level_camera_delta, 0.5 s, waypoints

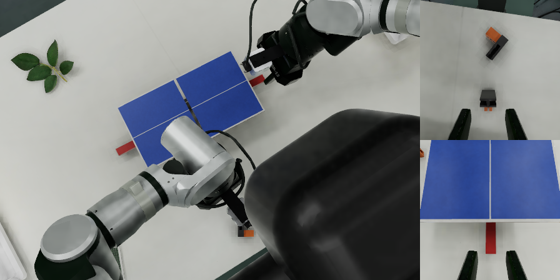R 121 1091 324, -46 85 -25, -47 0 88, 30. L 19 1093 68, 16 97 -20, -77 0 -63, 39. Camera 1167, 0 99 16, 100 0 0

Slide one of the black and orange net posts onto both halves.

R500500500500500500501 L504539496500500500501
